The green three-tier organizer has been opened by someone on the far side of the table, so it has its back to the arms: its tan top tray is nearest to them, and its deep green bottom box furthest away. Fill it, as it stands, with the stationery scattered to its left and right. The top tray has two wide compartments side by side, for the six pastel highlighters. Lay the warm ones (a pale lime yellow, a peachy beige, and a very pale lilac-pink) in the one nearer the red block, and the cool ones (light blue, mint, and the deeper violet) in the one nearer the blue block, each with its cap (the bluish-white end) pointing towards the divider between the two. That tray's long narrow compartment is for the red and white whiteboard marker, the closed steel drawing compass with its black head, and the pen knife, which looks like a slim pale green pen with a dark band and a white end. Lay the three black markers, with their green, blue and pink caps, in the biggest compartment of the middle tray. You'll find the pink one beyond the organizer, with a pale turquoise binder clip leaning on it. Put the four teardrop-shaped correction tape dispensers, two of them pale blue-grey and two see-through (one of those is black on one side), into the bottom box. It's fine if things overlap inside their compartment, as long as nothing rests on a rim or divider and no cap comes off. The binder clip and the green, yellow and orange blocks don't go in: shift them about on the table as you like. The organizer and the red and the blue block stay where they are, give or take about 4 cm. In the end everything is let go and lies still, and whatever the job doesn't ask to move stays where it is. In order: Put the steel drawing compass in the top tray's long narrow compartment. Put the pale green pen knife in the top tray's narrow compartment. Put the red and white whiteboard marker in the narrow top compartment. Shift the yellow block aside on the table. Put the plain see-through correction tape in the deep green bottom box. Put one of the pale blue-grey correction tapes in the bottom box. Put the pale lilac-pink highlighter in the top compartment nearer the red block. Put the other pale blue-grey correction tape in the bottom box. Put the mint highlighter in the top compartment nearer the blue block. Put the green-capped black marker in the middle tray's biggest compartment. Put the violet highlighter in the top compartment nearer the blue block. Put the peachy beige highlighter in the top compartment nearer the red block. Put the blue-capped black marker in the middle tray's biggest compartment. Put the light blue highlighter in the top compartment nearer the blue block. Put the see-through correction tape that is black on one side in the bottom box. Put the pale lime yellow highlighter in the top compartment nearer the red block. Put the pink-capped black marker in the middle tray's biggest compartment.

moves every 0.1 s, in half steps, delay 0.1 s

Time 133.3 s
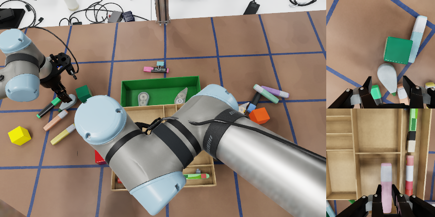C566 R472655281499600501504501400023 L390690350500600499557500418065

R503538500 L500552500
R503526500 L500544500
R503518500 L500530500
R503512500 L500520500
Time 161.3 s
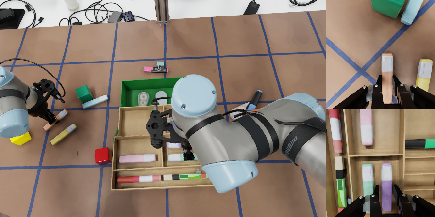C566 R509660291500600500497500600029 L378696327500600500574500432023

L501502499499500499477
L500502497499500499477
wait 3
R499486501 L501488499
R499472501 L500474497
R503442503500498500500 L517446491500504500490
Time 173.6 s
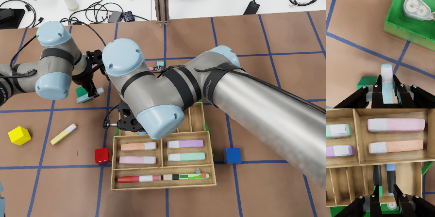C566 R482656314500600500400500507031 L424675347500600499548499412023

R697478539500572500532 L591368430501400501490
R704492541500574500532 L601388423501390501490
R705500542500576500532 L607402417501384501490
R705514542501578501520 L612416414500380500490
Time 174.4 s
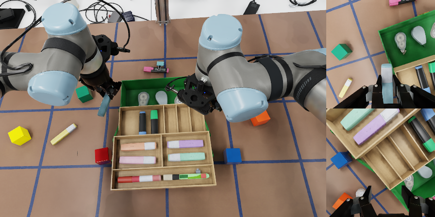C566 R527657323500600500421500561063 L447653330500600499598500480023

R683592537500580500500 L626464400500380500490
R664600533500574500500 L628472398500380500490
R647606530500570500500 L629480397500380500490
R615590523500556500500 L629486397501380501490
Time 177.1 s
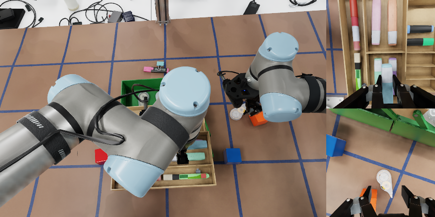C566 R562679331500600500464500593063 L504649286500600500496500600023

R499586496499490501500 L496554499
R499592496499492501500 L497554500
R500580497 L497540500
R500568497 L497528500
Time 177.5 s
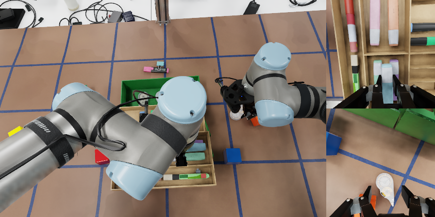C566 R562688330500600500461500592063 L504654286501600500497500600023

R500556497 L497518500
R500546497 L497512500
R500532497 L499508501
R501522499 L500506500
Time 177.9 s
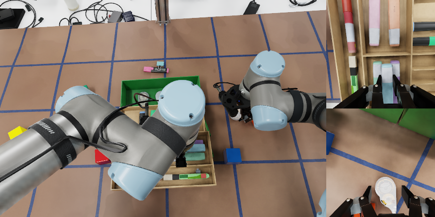C566 R562695330500600500460500592063 L503656286501600500497500600023

R501514499500500500460 L500504500499500501514
R501508499500500500460 L500502500499500501507
R500506497500500500460 L500502500500500500507
R500504497 L500498500500500500507
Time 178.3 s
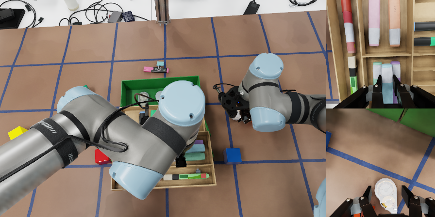C566 R562697330500600500460500592051 L503657286500600500497500600023

R500504497500500500460 L500498500501500501507
R500504497500500500460
R501504496500500500460
R501502496500500500460
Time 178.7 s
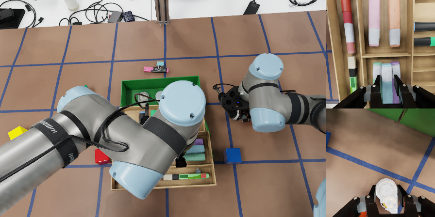C566 R562697331500600501460499592046 L503657286500600500497500600030

R501502496
R501502496
R501502496
R501502496
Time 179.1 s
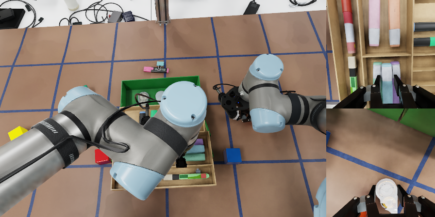C566 R562697330500600501460499591046 L503657286499600500497500600030

R501490496 L500486500
R501476496 L500474500
R496446499497506500490 L473454507499496499500
R489416503499510499490 L446438515500490497500
R459396516500536500490 L397440525500482497500
R429388523500558500490 L355446534501476499500
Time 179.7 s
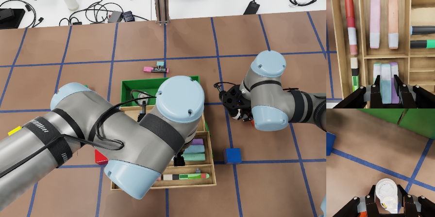C566 R561691330500600500463500593046 L500651287500600500495500600030

R400392531500582500490 L322458538500470500509
R380400536500598500490 L304468543500468500509
R366410539500606500490 L294478544500466500509
R358418542500612500490 L288486544500464500509
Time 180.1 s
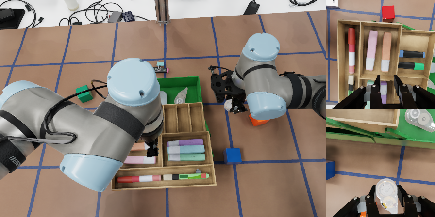C566 R549678334500600500496500600046 L478646292500600500482500598034

R350430544500614500490 L288502544500464500506
R348440544500616500490 L288514544499462499500
R343450545500616500490 L290532543499462499500
R343460545500616500490 L292546543499462499500
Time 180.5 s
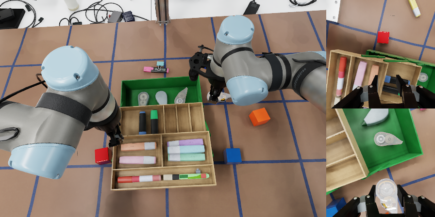C566 R532670339500600500543500590046 L453646298500600500468500595039

R352470542500606500490 L298564543500462500500
R360478539500598500490 L302578541500464500500
R387486532500578500490 L307594540500464500500
R411490525500560500490 L311604538500464500500
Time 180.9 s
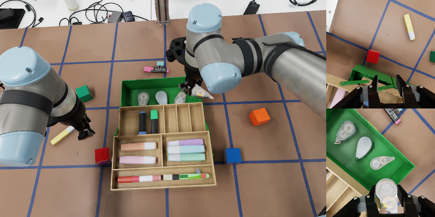C566 R517667344500600500574500567046 L432653303500600500455500589040

R441494515500540500490 L314612538500464500500
R463496509500524500490 L315614537500464500500
R480498503500512500490 L329608534500466500500
R490498502 L340602531499468499500
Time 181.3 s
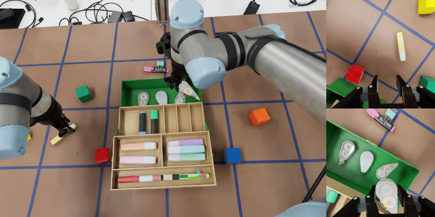C566 R508666346500600500586500551046 L407667309500600500441500580040

R494498500 L374582525499476499500
R497498500 L403564519499482499500
L436542510500488500500
L463526506500492500500
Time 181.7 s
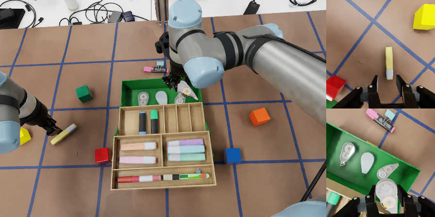C566 R508666347500600500587500550046 L393675311500600500433500575040

L480514503
L492508500
L496506499
L497504497
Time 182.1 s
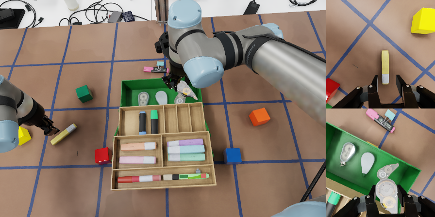C566 R508666347500600500587500550046 L390678312500600500432500573040

hold
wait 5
R499514501 L501510501
R499526501 L500520500
R497556503 L500548500500502500500
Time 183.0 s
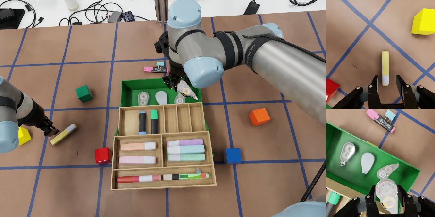C566 R507667347500600500587500550046 L389679312500600500431500573040

R497584503 L500570497
R497604503 L500582497
R496616501500502500490 L500586497
R497606500 L499576499
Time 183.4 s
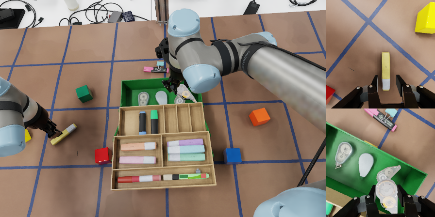C566 R507676347500600500587500550046 L389687312500600500432500573040

R499594499 L500564500
R499576499 L500552500
R499562499 L500542500
R499542499 L500528500
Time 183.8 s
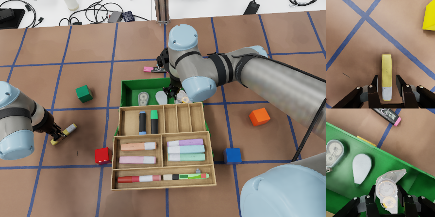C566 R507687347500600500587500549046 L389694311500600500432500573040

R500528497 L500518500
R500516497499500499514 L500510500500502500460
R500510497499500499509 L500506500500502500460
R499506499499500499509 L500504500500502500460
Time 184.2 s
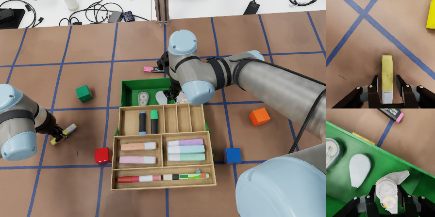C566 R507690347500600500587500549046 L389696311500600500432500574040

R499504499500500500509
R499502499500500500508 L500500500500500500468
L500500500500500500477
L500500500500500500477
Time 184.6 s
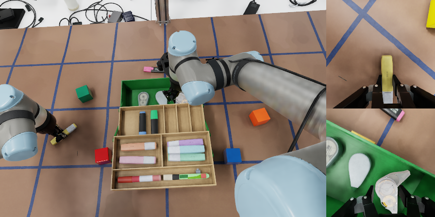C566 R507691347500600500587500549055 L389697311500600500433500574023

L500500500500500500477
R500486500 L508488497
R500472500 L517478494500504500490
R500436500 L541446487500510500490
R500402503 L561416481500518500490
R492362514500492500500 L586382472500526500490
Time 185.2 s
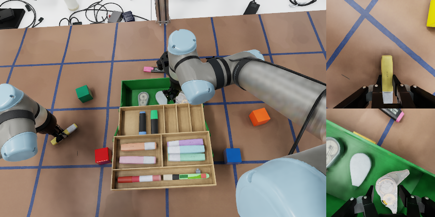C566 R507687347500600500587500549055 L392693310500600500434500576023

R483332526500486500500 L604354468500532500490
R457366561500460500500 L617336464500536500490
R432408593501438501500 L624326459500538500490
R412460618501418501487 L634324455500538500490
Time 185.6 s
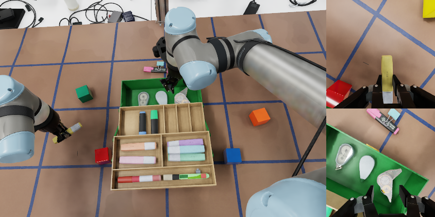C566 R504670352500600500582500557055 L405676307500600499445501584023

R401504635500406500487 L640326452501540499490
R394530642499400501487 L652342448501542499490
R392544647499398501490 L665356443501542499490
R398550638500404500500 L680384439500544500490
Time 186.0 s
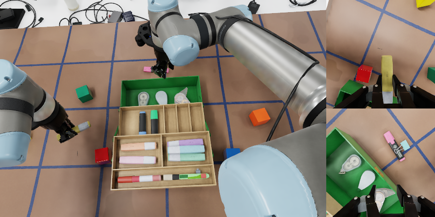C566 R492670368500600500554500584041 L422657301501600499460501592023

R405552628500408500500 L690408435501544501490
R423544601500426500500 L702440432501544501490
R441536580500442500500 L706466430501542501490
R462524550500462500500 L696488432500540500490
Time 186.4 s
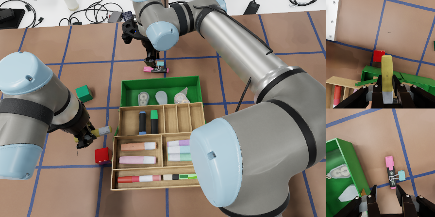C566 R482676381500600500524500597042 L442648295500600500475500597023

R479514530500478500500 L686506436500536500490
R489506514500488500500 L649512448500528500490
R494502509 L616512459501522499490
R499500504 L576508474501514499490
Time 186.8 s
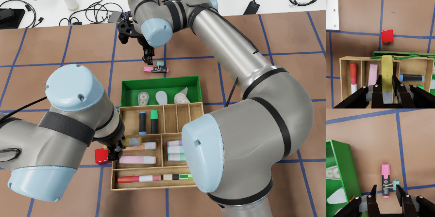C566 R478678386500600500512500599042 L466648287500600499492501600023

L545504485501508499490
L525500491
L513498496
L507496499
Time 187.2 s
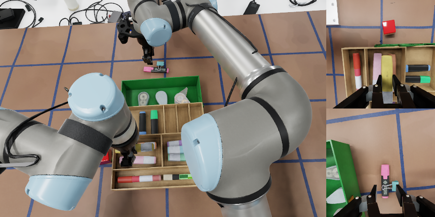C566 R478678386500600500511500599042 L471649285500600500495500600023

L504496499
hold
hold
hold
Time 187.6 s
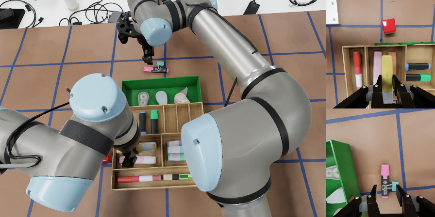C566 R478678386500600500511500599042 L472648285501600500495500600023

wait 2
R500512500 L497510500
R501522501 L499520499499502501490
R501548501 L499536499
R503572503 L499550499
R503586503 L499552499
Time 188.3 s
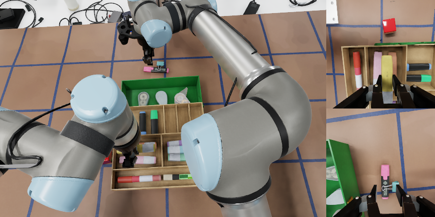C566 R478681386500600500511500599042 L471651285501600500496500600023

R501590501 L499548499
R501580501 L500536497
R500568500 L500524497
R500554500 L500516497
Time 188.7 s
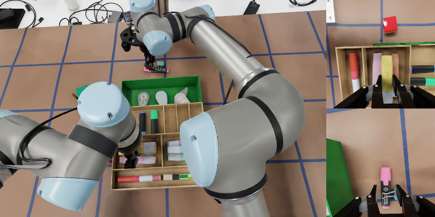C566 R478691387500600500511500599042 L471656285500600500496500600023

R500544500 L499510499
R500532500 L500506500
R500522500 L500504500
R500514500500500500460 L500502500500500500514
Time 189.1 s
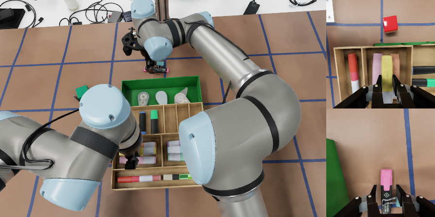C566 R478696387500600500511500599042 L471657285500600499496501600023

R500510500500500500460 L500502500500500500507
R500506500500500500460 L500500500500500500507
L500500500500500500507
R500500500500500500470 L500500500500500500507
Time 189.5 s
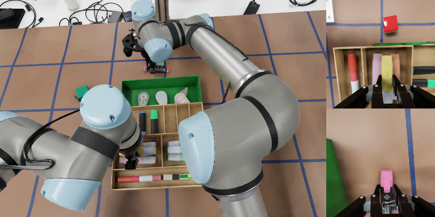C566 R478697387500600500511500599025 L471657285500600499496501600034

R501500499500500500475
R501500499500500500475
R501500499500500500475
hold
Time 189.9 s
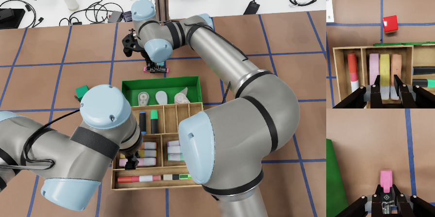C566 R478697387500600500511500599025 L471657285500600499496501600030

hold
R500494489 L500486500
R500488477 L500474500
R497474463 L477454512
R495458451 L454436524
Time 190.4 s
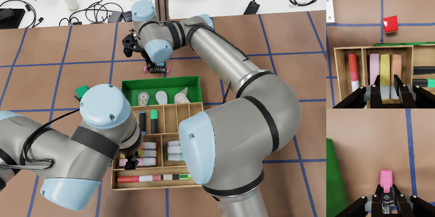C566 R479697385500600500512500599025 L471655285500600499496501600030

R493430459 L407440546
R493404470 L369448565
R491372469500510500490 L339458581
R490348462500518500490 L321464588
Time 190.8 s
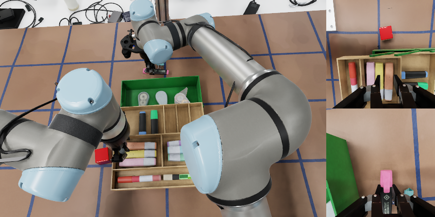C566 R478691381500600500512500599025 L462649289500600499496501600030

R480348432500542500490 L311468592
R471356404500564500490 L307470594
R464380377500582500490 L304472594
R461402358500594500490 L303472595
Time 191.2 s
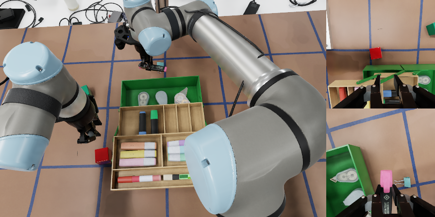C566 R476673372500600499530501595025 L437645302500600499496501600030

R458420343500602500490 L303474595
R456432339501604499490 L303474595
R455444335503606500490 L315476588
R455452332503608500490 L330476582
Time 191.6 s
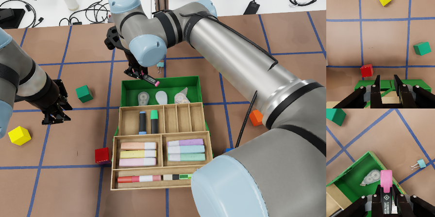C566 R471664354500600499567501574025 L414642313500600499496501600030

R456460331503608500490 L363482565
R455466329501608501490 L394486550
R459474339500600500490 L432490532
R462478350500592500490 L459494519
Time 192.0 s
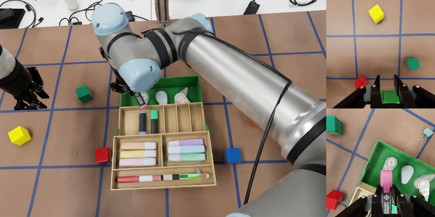C566 R466660334500600500593500538025 L398640321500600499496501600030

R469484380500572500490 L479496510
R475488405500556500490 L489498506
R482490438501536501490 L494498503
R488490463501522501490
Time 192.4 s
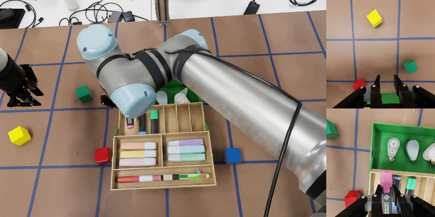C566 R463660321500600499600500509025 L396640322500600499496501600030

R493492479501512501490
R496492490
R497492494
R497492497
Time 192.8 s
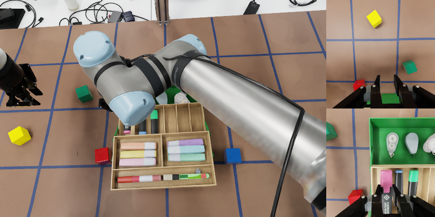C566 R462659318500600499600500504025 L396640322500600499496501600030

R497492497
R499494499
R499496499
hold
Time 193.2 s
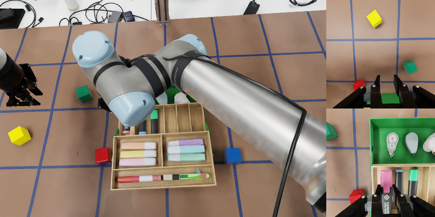C566 R462658318500600500600500504025 L396640322500600499496501600030

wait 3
R501512499
R501522496
R501538493
R503554489
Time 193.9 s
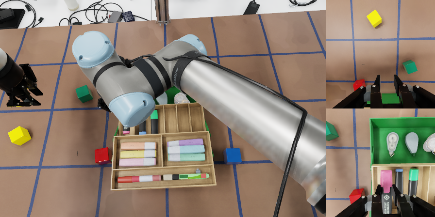C566 R462659318500600500600500504025 L396640322500600499496501600030

R501562487
R501564487
R501562487
R503560489
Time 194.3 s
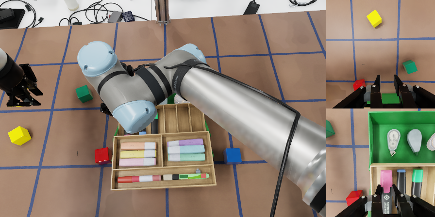C566 R462666316499600500600501504025 L396640322500600499496501600030

R501554490
R501548490
R501536493
R500526494
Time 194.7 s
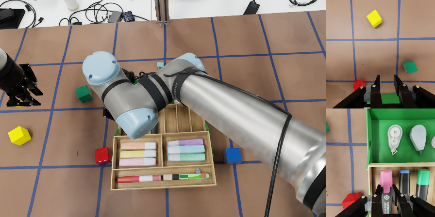C566 R462671315499600500600501504025 L396640322500600499496501600030

R500518497499502499514
R501512499499502499507
R501508499499500499507
R501504499500500500507
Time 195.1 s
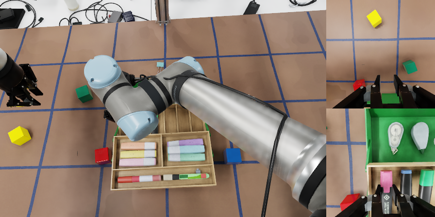C566 R462673315500600500600500504026 L396640322500600499496501600030

R500502500500500500505
hold
hold
hold
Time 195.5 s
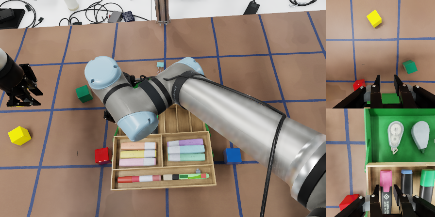C566 R462674315500600499600500504031 L396640322500600499496501600030

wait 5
R500484500
R500470500
R500428500
R500390500
R500346500
R500314500
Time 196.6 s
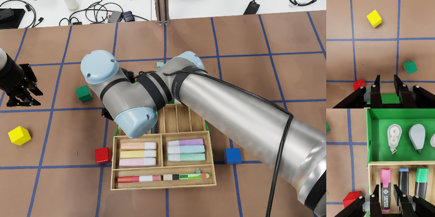C566 R462665315500600499600500504031 L396640322500600499496501600030

R500304500
R501306499
R501340499
R501372499
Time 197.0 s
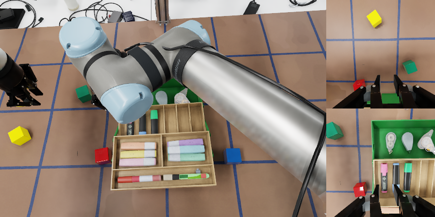C566 R462642315500600499600500504031 L396640322500600499496501600030

R501416499
R501448499
R501472499
R501486499
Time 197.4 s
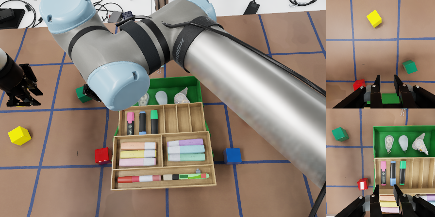C566 R462633315500600499600500504031 L396640322500600499496501600030

R500492500
R500496500
hold
hold
